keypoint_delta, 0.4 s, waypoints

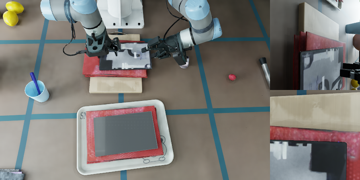R -91 745 513, 18 98 1, -98 18 -4, 81. L 87 732 520, -84 55 -3, -55 -84 -2, 60. Camera 799, 4 91 41, 100 -5 0

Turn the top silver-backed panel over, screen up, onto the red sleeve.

R477485498487499500528497501 L519503500492433500449444498
